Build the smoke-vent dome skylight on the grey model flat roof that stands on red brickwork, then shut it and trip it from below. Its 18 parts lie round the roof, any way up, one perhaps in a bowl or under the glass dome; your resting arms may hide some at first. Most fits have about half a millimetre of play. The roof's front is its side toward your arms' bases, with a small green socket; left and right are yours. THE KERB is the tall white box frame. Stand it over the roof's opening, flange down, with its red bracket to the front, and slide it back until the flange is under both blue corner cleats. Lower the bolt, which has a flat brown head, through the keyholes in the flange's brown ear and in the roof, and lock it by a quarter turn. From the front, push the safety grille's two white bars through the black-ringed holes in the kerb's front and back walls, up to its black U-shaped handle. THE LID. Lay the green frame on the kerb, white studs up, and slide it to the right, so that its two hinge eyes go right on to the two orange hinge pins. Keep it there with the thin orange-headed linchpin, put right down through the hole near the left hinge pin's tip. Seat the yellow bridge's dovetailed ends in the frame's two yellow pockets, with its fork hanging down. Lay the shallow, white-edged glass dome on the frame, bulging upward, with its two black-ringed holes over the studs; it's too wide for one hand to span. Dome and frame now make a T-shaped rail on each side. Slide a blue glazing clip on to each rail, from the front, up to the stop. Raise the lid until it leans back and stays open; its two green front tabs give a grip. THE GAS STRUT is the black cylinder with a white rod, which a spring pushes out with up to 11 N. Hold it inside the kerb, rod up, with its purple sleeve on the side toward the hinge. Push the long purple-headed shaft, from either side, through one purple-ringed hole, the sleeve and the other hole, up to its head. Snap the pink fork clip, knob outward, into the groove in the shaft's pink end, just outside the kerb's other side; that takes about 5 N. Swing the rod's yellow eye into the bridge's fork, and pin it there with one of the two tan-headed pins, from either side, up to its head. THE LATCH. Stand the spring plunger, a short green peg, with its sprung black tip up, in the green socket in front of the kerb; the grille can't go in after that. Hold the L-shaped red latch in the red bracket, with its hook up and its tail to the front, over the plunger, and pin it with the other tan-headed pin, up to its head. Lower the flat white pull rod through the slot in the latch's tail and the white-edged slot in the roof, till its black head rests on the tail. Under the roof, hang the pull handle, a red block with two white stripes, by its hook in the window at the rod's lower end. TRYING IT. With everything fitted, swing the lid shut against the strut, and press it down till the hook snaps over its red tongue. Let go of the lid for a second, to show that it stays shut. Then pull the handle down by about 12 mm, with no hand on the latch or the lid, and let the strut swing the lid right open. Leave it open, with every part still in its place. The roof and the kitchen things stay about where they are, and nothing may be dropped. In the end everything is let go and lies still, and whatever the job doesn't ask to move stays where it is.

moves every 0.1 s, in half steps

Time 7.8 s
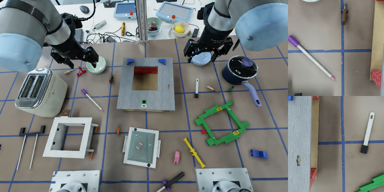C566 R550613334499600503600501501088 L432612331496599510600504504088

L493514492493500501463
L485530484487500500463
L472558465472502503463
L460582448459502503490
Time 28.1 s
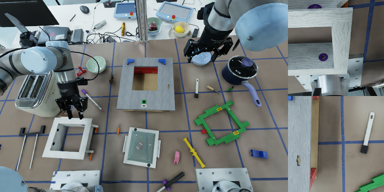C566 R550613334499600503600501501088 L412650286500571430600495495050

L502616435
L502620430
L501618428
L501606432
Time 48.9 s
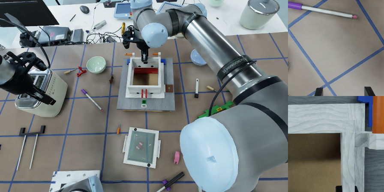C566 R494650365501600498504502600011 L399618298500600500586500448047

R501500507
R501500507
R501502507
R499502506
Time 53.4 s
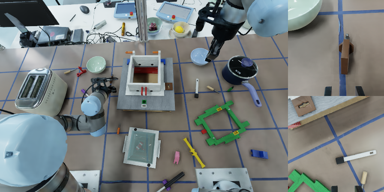C566 R563614336500600499543501590021 L433686349495571570600503505028

R632504330502536501500 L518512489508496493500
R610514339500534500500 L510506493
R592520351500532500500 L504504495
R570524369500526500500 L504502497
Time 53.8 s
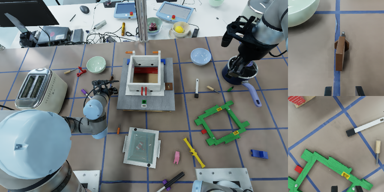C566 R577615317500600499556501583021 L434687348495570571600500506028

R556526385500524500500
R540524408500518500500
R530522426500514500500
R518516451500510500500
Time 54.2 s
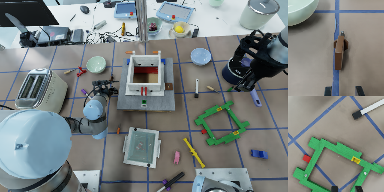C566 R583617305500600499563501578021 L435687347495570571600500507028

R510510469500506500500
R506506483
R502504492
R500504496
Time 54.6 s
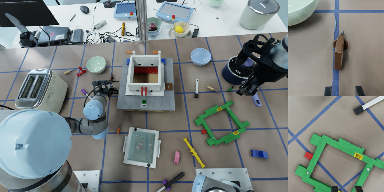C566 R584618302500600499564501577021 L435687347495570571600500507028

R499502497
hold
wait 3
L496502518500508500500
L492502536500514500500
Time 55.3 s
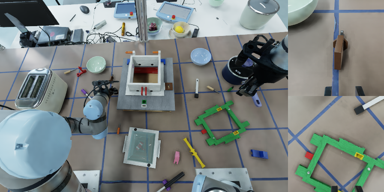C566 R584618302500600499564501577021 L435687348496570571600500506028

L486506559500522500500
L482508577502528501500
L484520581502524501500
L490532579502520501500
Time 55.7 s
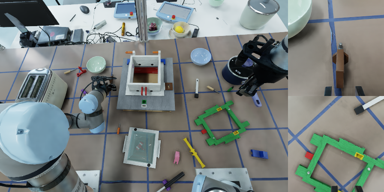C566 R584618302500600499564501577021 L433689356503570572600500496028

L496536566500512500500
L499538555500508500500
L500528538
L501520522
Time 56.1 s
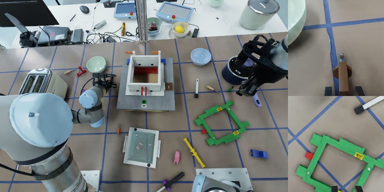C566 R584618302500600499564501577021 L433692362506570572600500492028

L500512513
L499506506
hold
hold
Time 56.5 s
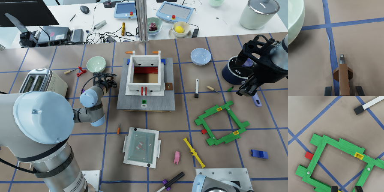C566 R584618302500600499564501577021 L433694364506570572600500491028

hold
hold
L500498500500500500472
L501498498500500500472
L501498498500500500472
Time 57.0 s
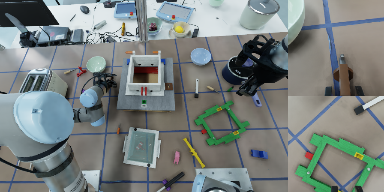C566 R584618302500600499564501577021 L432694364506570572600500491027

hold
L501498498500500500488
L501498498500500500490
L501498498500500500490
L500498500500500500490
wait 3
L500484500
L500466500
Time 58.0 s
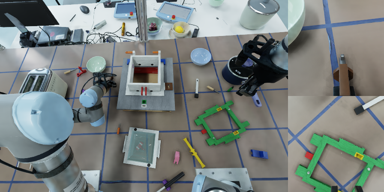C566 R584618302500600499564501577021 L433693364506570571600500491010

L500440500
L500420500
L500398500
L499384502
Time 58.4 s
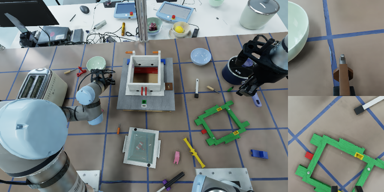C566 R584618302500600499564501577021 L432686364506570571600500491010

L501356503
L500334504
L500308504
L499290502
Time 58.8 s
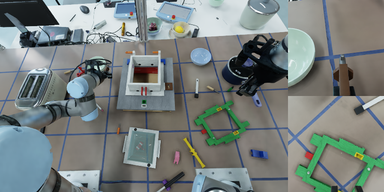C566 R584618302500600499564501577021 L433668364506570571600500491010

L500278500
L501270498
L513268500500508509490
L526268501499516517490
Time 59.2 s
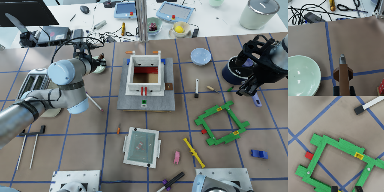C566 R584618302500600499564501577021 L433638365506570571600501490010

L562298505498540539490
L593328508495562557490
L619376509495582573490
L637416509494596583490
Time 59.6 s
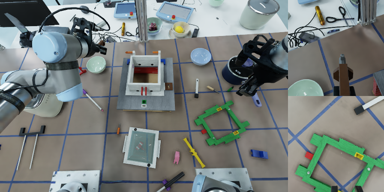C566 R584618302500600499564501577021 L443617366507572569593521469010

L649446503494602588490
L655468499494606590490
L658480492495608591490
L659488486496610589490
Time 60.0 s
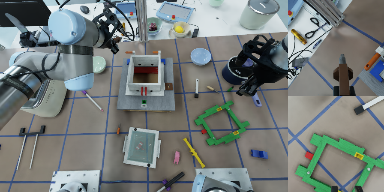C566 R584618302500600499564501577021 L461612366508577563558548434010

L659492475496612589490
L658496468497614587490
L656500458497614587490
L655502451498614585490
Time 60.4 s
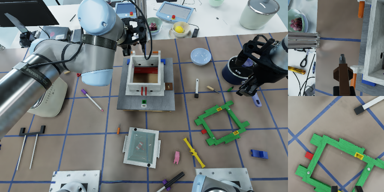C566 R584618302500600499564501577021 L480611362508581558502558419011

L652506443499616583490
L649508435499616583490
L645512426500616581490
L642514418500618581490
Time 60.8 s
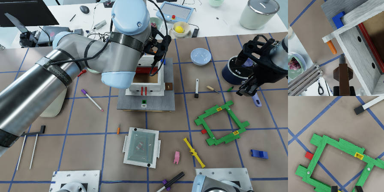C566 R584618302500600499564501577021 L496611356507583555452551429011

L636520411500618581490
L632524405500618581490
L623546403499614577490
L616570402499610572490
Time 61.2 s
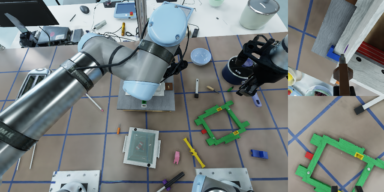C566 R584618302500600499564501577021 L512613345505585552411527464011

L592596417499590559490
L571616434500570547490
L544622457499546530490
L525620474501528518490
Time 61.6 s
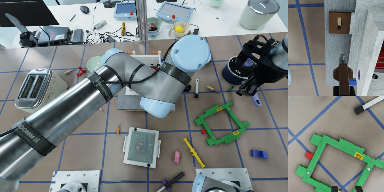C566 R584618302500600499564501577021 L523624335503586550400504498011

L513610486499514511490
L505602494500506504490
L502586496
L501574498
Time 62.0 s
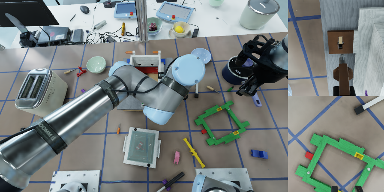C566 R584618302500600499564501577021 L524637333502586550400500504011

L500552500
L500534500
L500522500
L500514500
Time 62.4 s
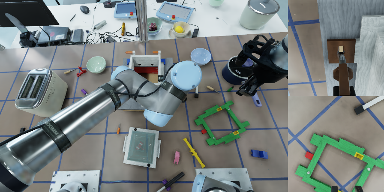C566 R584618302500600499564501577021 L524642333502586550400500504011

L500508500
hold
hold
hold
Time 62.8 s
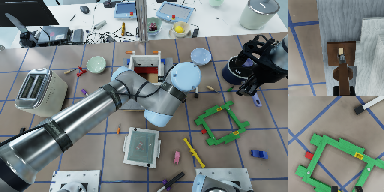C566 R584618302500600499564501577021 L524643333502586550400500504011

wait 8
L499502502
L501506503
L501508503
L501506503
L499508502
